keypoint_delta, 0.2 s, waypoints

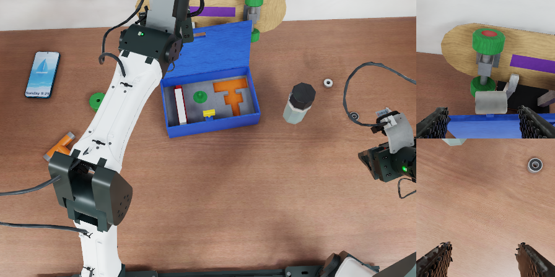R 365 745 259, -21 85 49, 93 2 36, 50. L -100 619 528, -11 62 78, 99 -1 15, 56. Camera 891, -1 93 37, 100 1 0

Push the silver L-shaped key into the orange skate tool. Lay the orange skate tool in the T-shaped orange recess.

R539520507477481510480482524 L509492457504499502495500501
